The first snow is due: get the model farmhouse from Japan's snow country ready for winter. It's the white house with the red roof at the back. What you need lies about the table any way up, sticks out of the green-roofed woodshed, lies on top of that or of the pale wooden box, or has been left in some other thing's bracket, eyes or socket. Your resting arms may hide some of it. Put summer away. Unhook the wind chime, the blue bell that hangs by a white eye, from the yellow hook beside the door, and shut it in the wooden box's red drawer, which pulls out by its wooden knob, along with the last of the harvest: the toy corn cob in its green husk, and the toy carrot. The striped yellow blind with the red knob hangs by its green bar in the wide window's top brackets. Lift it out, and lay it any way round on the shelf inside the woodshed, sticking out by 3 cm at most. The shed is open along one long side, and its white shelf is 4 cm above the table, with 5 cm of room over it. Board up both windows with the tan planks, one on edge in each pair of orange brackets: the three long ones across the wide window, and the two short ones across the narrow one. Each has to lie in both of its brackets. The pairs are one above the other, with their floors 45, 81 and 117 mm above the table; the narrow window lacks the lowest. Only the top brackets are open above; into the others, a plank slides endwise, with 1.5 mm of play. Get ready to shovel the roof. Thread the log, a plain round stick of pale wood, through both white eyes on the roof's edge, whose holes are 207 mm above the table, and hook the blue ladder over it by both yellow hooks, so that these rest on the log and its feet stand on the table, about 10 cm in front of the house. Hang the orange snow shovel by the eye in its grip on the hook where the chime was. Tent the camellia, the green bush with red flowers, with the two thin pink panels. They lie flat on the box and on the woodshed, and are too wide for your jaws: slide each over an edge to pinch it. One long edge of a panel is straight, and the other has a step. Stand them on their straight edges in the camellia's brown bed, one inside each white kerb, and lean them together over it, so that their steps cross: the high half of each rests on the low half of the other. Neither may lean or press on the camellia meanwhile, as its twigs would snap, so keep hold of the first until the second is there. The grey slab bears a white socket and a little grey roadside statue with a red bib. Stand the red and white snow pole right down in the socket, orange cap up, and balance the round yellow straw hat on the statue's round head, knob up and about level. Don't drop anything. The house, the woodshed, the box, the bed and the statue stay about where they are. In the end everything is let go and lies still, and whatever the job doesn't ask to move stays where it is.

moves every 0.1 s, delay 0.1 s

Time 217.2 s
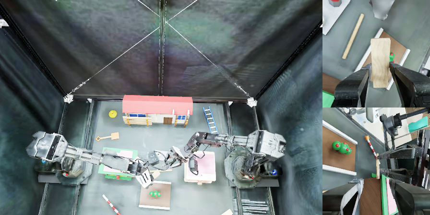C564 R513769300426536443550586489038 L499777290552585492545465418027

R500496501
R500498501
hold
hold
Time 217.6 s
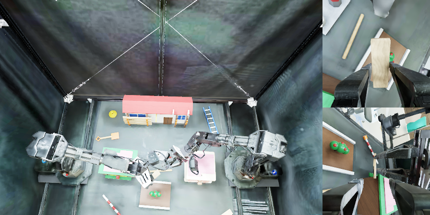C564 R513768300426536443550586489038 L499777290552585492545465418027

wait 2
R494503495501500503500
R489507490502499505500
R485512485502499506500
R484516482502499505500
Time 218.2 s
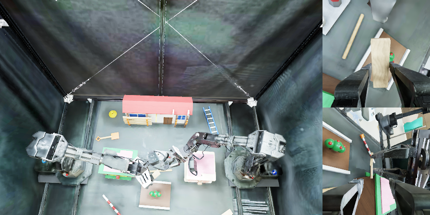C564 R510769299423532444544589490038 L499777290552585492545465418027

R485514484
R488513488
R491510491
R493509492
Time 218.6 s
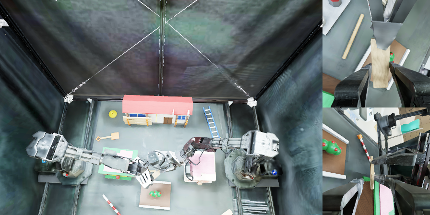C564 R505771295422530445542590491038 L499777290552585492545465418027

R496507494
R499507495
R500506496501499499492
R500506497501499499492
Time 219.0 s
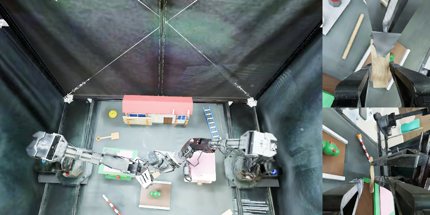C564 R504772294422530445542590490035 L499777290552585492545465418027

R500506496501498500484
R500506496501498500484
R500504497501499500485
R500502498500500499488
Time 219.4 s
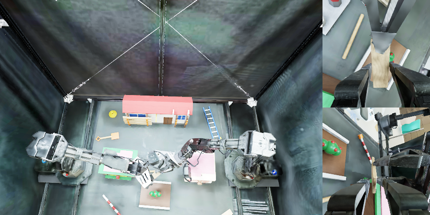C564 R504773294423531444542590492013 L499777290552585492545465418027

R500501499500500500491
R500501500500500500494
hold
hold
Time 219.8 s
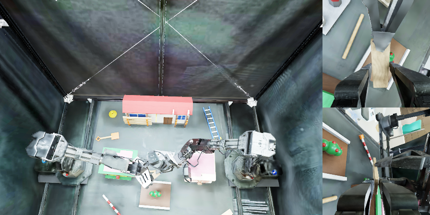C564 R504773293423531444542590492004 L499777290552585492545465418027

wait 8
L500499500500500500514
L500499500500500500514
L495493500500500500510
L491485501
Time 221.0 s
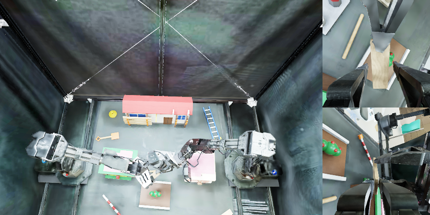C564 R504773293423530444542590491004 L499776290552585492545465418040

L487478502
L485476502
L487479501
L490482501
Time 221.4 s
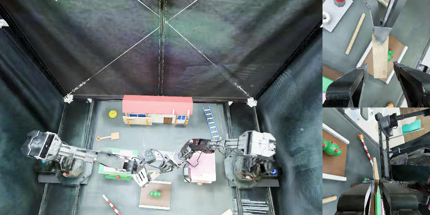C564 R504773293423531444542590492004 L494769291552585492545465418041

L494490500
L497494499
L500498499
L500498499
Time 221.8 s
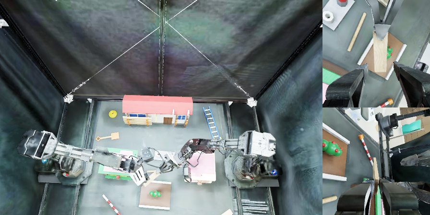C564 R504773293423531444542590492004 L493767292552585492545465418041

hold
hold
L500499499
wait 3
R508492507497502497497 L503498507503496498500
R515485515493505494497 L505498516506491497500
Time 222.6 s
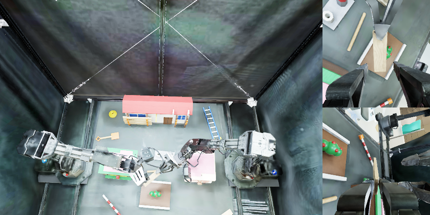C564 R505773293423531444543590491004 L493766292552585494547465419041

R527479532488510492497 L508497530510484493506
R535478546486513491497 L510496540514480491506
R541484553483516491497 L512496550517478487508
R544490556482517491497 L512498556519479486505
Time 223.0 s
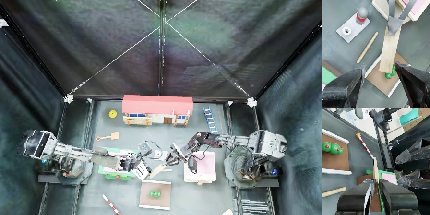C564 R515766307419531450550581470004 L497763305560578518563468429048

R546499553480518491497 L513499560519482484508
R547505553478519492497 L514499563518485483506
R548511550476519493497 L514502566516489484509
R549515550474519494497 L514503566515493486506
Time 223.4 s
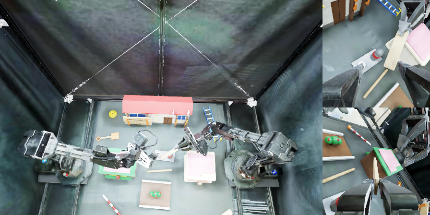C564 R531767326412528462546565440004 L503759325570556544569463438058

R548519548473518497497 L513504564513497488506
R548523547471518498497 L513504563511500490500
R549525544470518501497 L511506554508502495500
R550526543470517504497 L508509546505503498500
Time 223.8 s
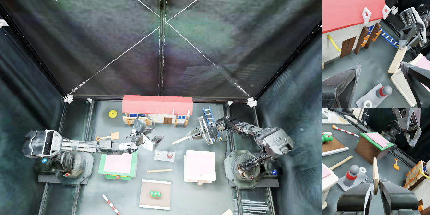C564 R548774344405519475531540414004 L508757347576539552564458436063

R550525542472518508497 L506509532503503500500
R551525542474520510497 L506506524502503501500
R545522537480520509497 L504505513
R539519532485519508497 L502506506
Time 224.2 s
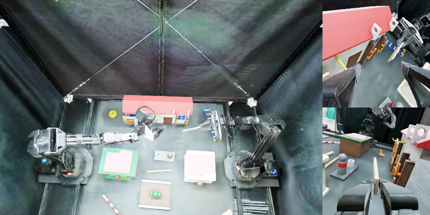C564 R565782360400505495506514401004 L510757356579537550562459433063

R527514523491515506497 L500506503
R519510516494512504497 L500506502
R510505508497506502497 L500506502
R505503502498503501497 L500506502
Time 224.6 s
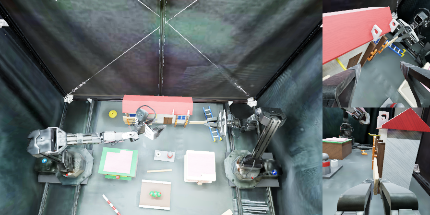C564 R573786367400500509491506401004 L510758356579537549562459433063

R501502498 L500504502
R501501497 L500503502
R501501497 L500501502
R500501497
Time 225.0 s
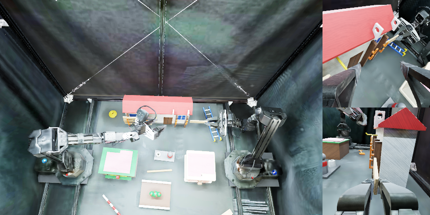C564 R573786367401500510490506401004 L510759356578538550562460433063

R500501497
R500501498
hold
hold
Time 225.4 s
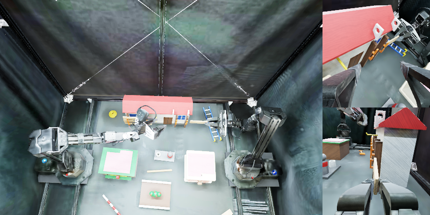C564 R573786367401499510490505401004 L510759356578537550562459433063

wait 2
R499501498500499499497
R499503497501498498497
R497503498
R496502499
R495501499
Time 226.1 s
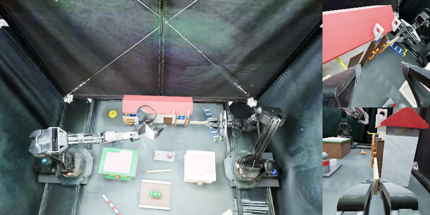C564 R573787366400500510490505401004 L510759356578537550562459433063

R494501500
R494501500
R494501500
R495501499
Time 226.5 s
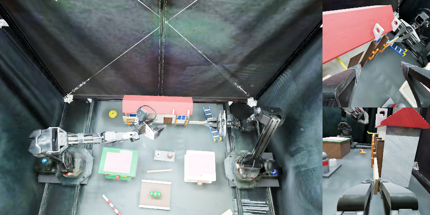C564 R572787366400500510490506401004 L510759356578537550562459433063

R496500499
R497501499
R498501499
R498501500
R498500499
R498500499
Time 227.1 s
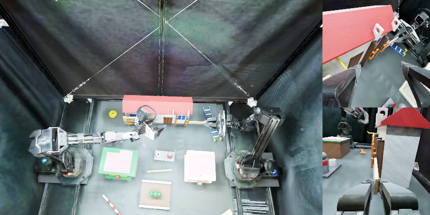C564 R571787366400501509491506401004 L510759356578537550562459433063

hold
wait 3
R503499501
R505498500
R504498501
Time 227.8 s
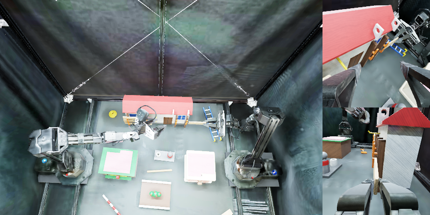C564 R571787365400501508492506400004 L510759356578537550562459433063

R502498502
R500498501
R499498502
R499498502
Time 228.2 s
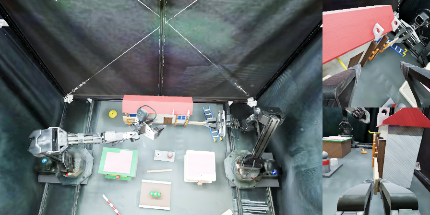C564 R571787366400501509491506401004 L510759356578537550562459433063

R497498501
R498498500
R499498500
hold
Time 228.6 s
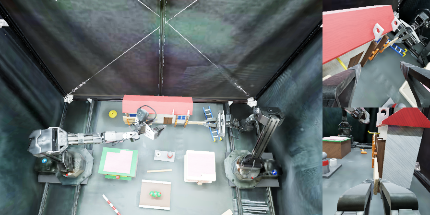C564 R570787366400501509491506401004 L510759356578537550562459433063

hold
hold
hold
hold
hold
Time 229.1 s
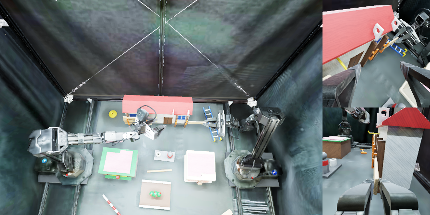C564 R570787366400501509491506401004 L510759356578537550562459433063

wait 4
R499500500
R497500500
R496500500
R496500500
R496500500
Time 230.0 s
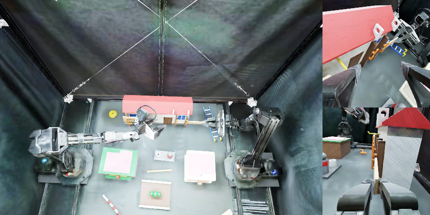C564 R569787366400501509491506401004 L510759356578537550562459433063

R496500500
R496500500
R496501500
R496500501
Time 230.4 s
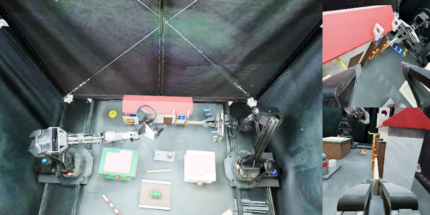C564 R568787366400501509491506401004 L510759356578537550562459433063

R496501500
R498500501
hold
hold
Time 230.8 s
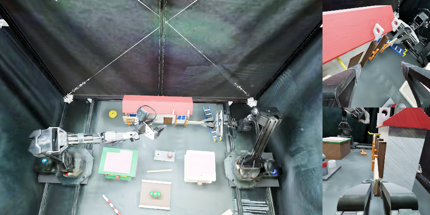C564 R567787366400501509491506401004 L510759356578537550562459433063

hold
R494501501
R487501501
R483500501
R482500502
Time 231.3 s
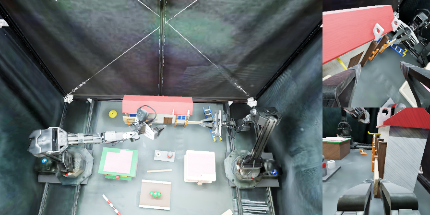C564 R564787366400501509491506401004 L510759356578537550562459433063

R482500502
R482500502
R486500502
R489500502
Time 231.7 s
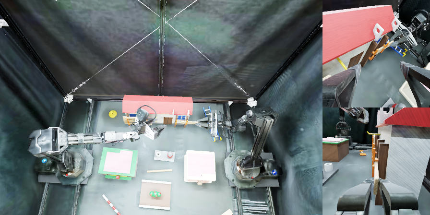C564 R558787366400501510490505401004 L510759356578537550562459433063

R492499502
R493500502
R494500502
R494500502
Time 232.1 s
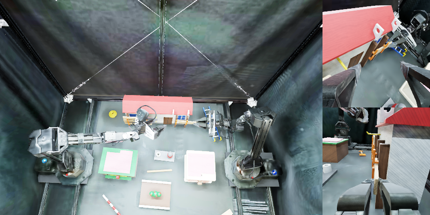C564 R556787366400501510490505401004 L510759356578537550562459433063

R496500501
R498500501
R498500502
R498500502
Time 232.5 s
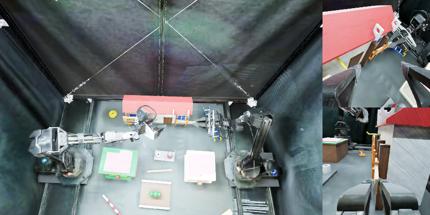C564 R556787366400501510490505401004 L510759356578537550562459433063

R498500502
hold
hold
hold
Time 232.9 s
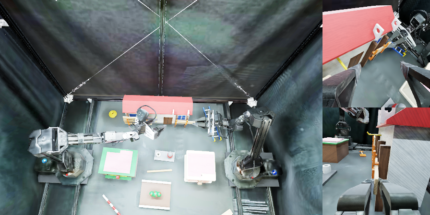C564 R555787366400501509491506401004 L510759356578537550562459433063

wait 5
R502500500
R504500500500499501497
R506500500
R507500501500498501497
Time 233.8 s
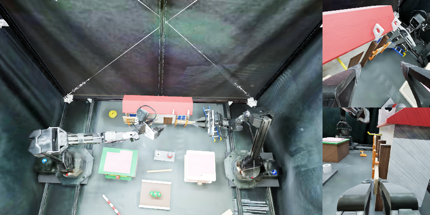C564 R556787366400500508492506400004 L510759356578537550562459433063

R504499501
R501499501
R498499501
R497499500
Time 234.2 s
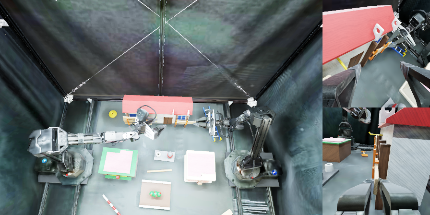C564 R556787367400500506494506400004 L510759356578537550562459433063

R497499500
R497500500
R498500500
hold
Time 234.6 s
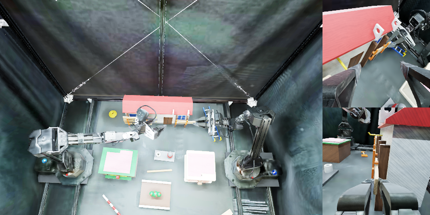C564 R556787367400500506494506400004 L510759356578537550562459433063

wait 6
R498499500
R497499499
R497500500
R497500500
R496500500
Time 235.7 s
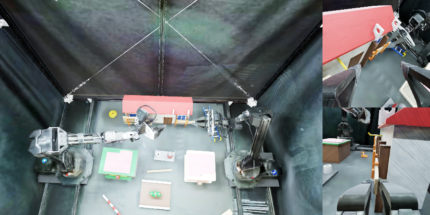C564 R555787367400500506494506400004 L510759356578537550562459433063

R496500500
R496499500
R496500500
R496500500
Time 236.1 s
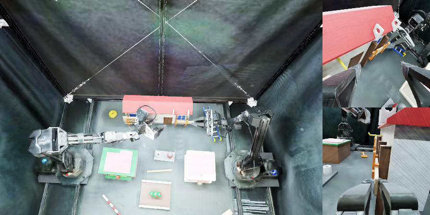C564 R553787366400500506494506400004 L510759356578537550562459433063

R497499500
R498500500
hold
hold
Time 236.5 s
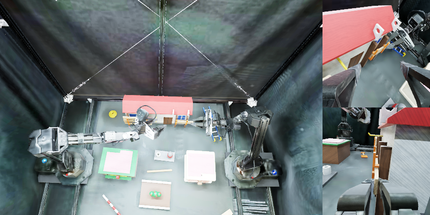C564 R552787366400500506494506400004 L510759356578537550562459433063

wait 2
R496500501
R491500501
R491501500
R493501501
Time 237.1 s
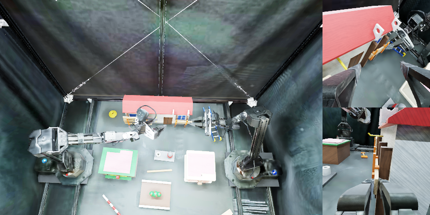C564 R550787367400500506494506400004 L510759356578537550562459433063

R497501501
hold
hold
hold
